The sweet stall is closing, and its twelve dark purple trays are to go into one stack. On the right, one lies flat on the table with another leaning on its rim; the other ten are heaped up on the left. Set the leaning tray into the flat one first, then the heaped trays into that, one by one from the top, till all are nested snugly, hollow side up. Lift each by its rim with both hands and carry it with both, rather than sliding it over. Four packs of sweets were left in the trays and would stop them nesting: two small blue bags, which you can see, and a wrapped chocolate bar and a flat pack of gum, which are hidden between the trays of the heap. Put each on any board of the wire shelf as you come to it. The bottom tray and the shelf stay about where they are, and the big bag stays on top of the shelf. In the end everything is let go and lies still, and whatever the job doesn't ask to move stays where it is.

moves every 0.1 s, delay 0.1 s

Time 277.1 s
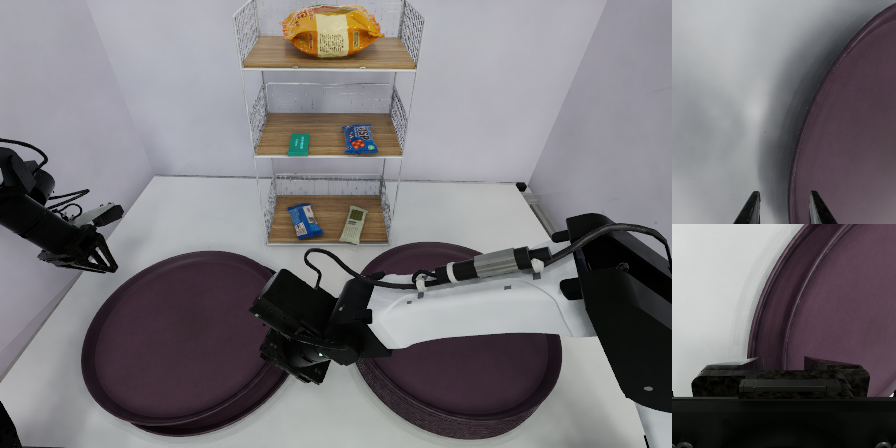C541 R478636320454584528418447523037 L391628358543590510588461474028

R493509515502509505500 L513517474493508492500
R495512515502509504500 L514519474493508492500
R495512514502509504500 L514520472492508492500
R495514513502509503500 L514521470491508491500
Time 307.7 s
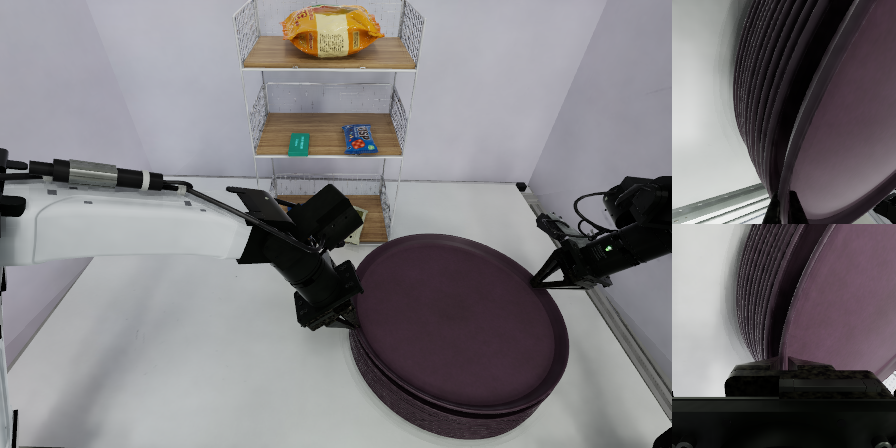C541 R591621348443581516418447477007 L509619324552585496583451526005

R501498497 L503497504504502498495
R501498497 L503496503503502498495
R501497497 L503496503503502498495
R501497497 L503496503503502498495
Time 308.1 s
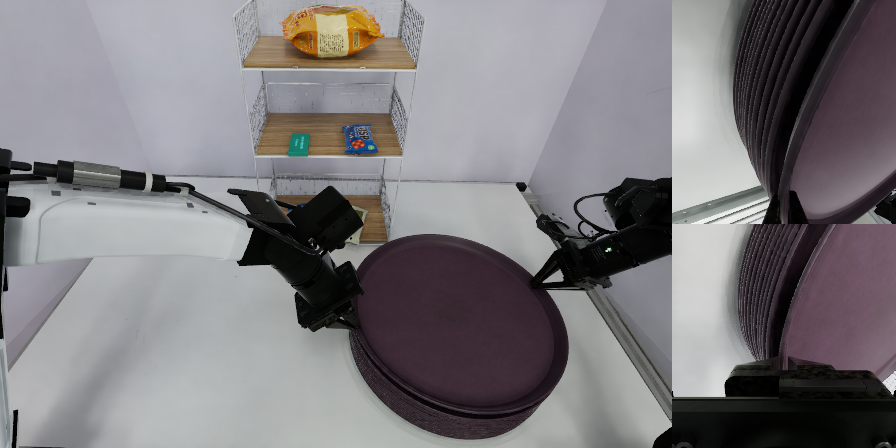C541 R591622348443581517418447477007 L510620324552585497583450526005

R501497497 L503496503503502498495
R500496497 L503495503503502498495
R500495498 L503495503503502498495
R500495499 L503495503503501498495
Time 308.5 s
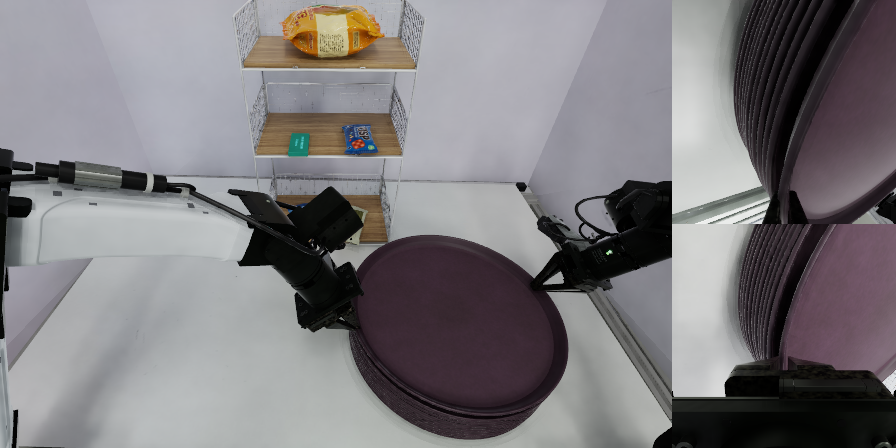C541 R591622347443580518418447477007 L510620324552585497583450525005

R499497500 L503495502
R499499499 L502495501
R498500499 L502496501
L501496501
L502496501
L501496501
L502496501
L501496501
L502496501
L501496501
L501496501
L501496501
L501496501
L501497501
L501497501
R502498500500500500514 L499495500501500499514
R505497501500500500510 L496494499501500499511
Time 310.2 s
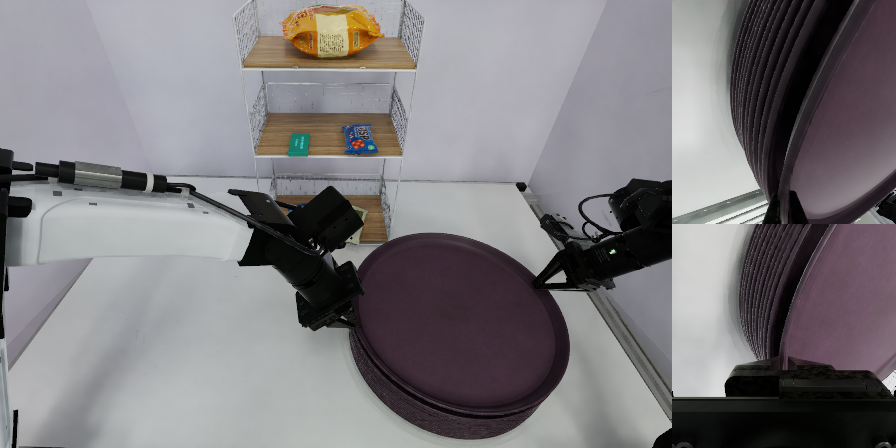C541 R591621347443580519418448476007 L510620325552585498583450524005

R507495501500500500522 L494493499500500499523
R506493502499501501512 L491495497499498500513
R507489503499501501513 L486501495496498503513
R507486503498501502505 L483506494494497506505
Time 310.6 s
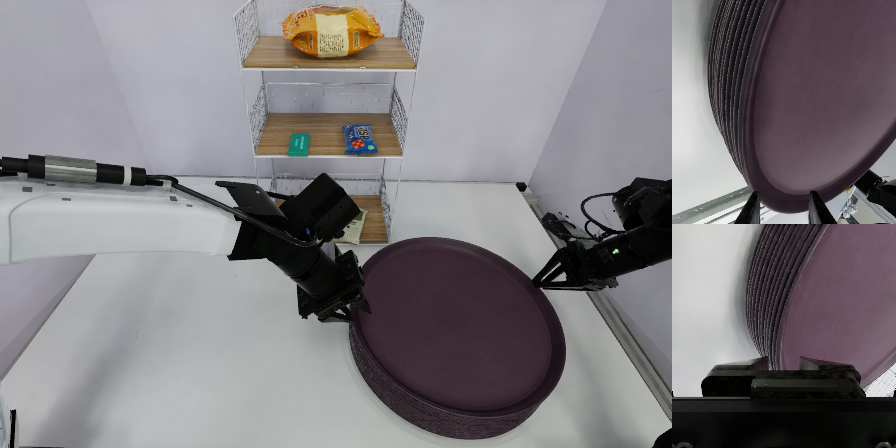C541 R593621348445581520417450474029 L511614325558582501580443518029

R504479500497501502500 L484499494493497506500
R502472498497501502500 L485491493493497507500
R507463498496501502495 L478478491493496507495
R514455498496501502495 L473465491494496506495
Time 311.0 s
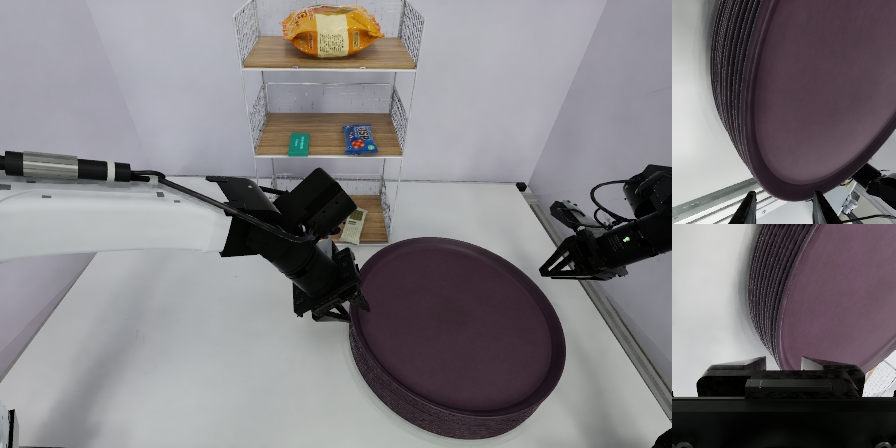C541 R595615350445581521417451473032 L510611324557582500581443517032

R515453498496502502500 L471462491494496506500
R510458495494501503500 L473464493493496506500
R501477490492500504500 L478482497492496507500
R497491489491500505500 L481503498491495509500
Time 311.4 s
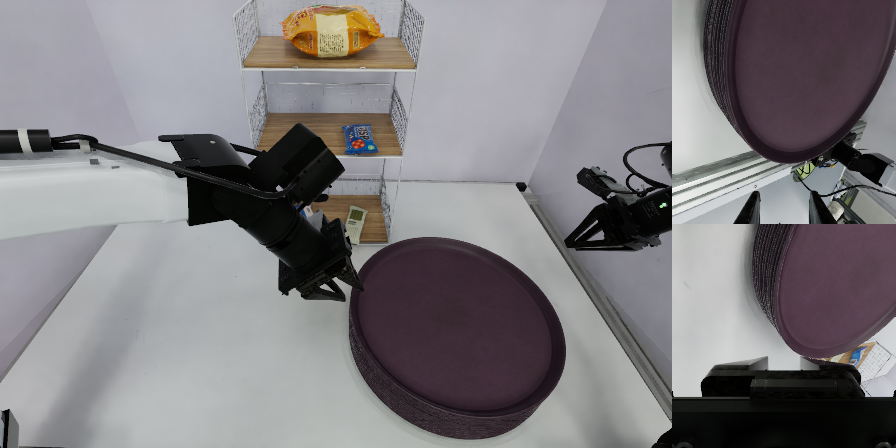C541 R600599353447581526416454471029 L507594323560580502579440515028

R496503490490501505500 L482516497491495510500
R497505493491501504500 L485518497491495510500
R498505496493502504500 L487516499492495508500
R499505498494502504500 L488516499493495508500
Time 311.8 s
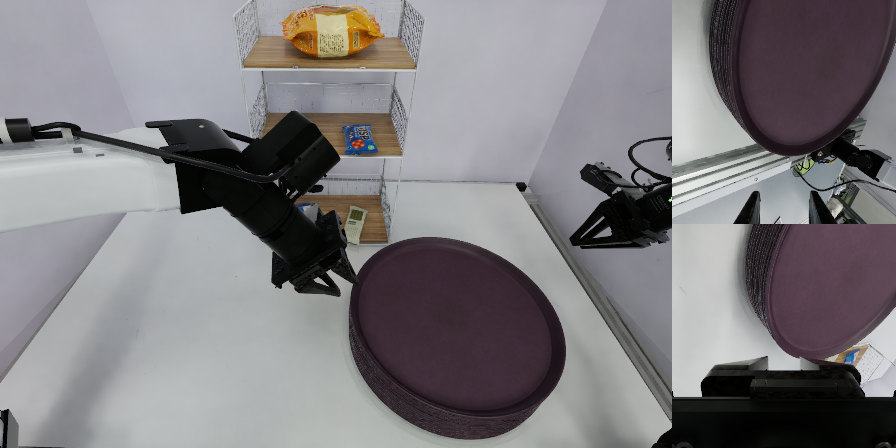C541 R600597350446581522417452472029 L505593322558581501580442516028

R499504499495502503500 L490514500493495507500
R499501500497502503500 L493512501494496505500
R498498501 L497510501496497504500
R498497501 L500508501497498502500
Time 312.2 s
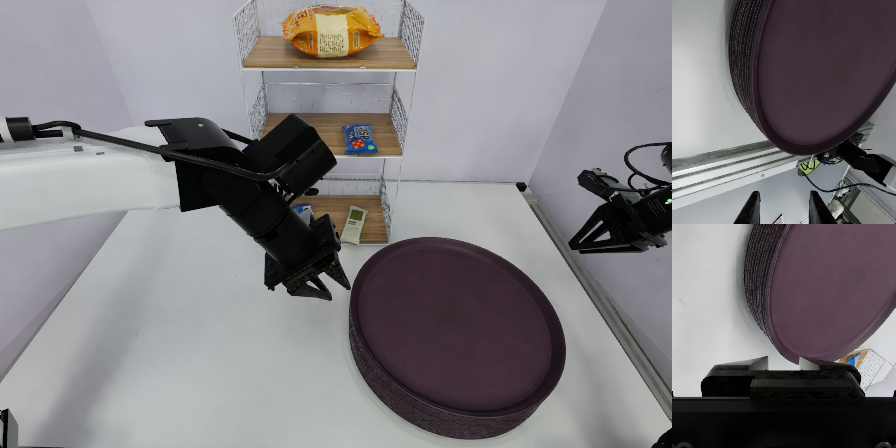C541 R600599350444581519418449475029 L502595322555584499582447521028

R499498501 L502505500
L502502500
hold
L502499500
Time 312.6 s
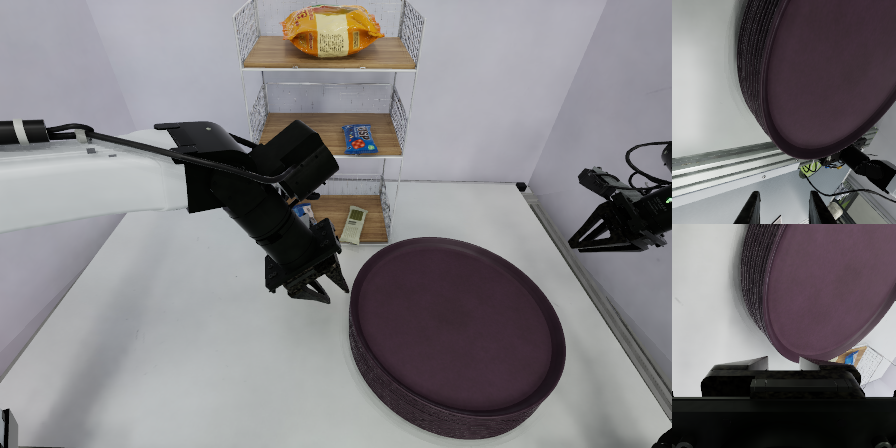C541 R600599350444580519418448476029 L502597322553585498583449524028

L502499500
L502499500
hold
L502499500
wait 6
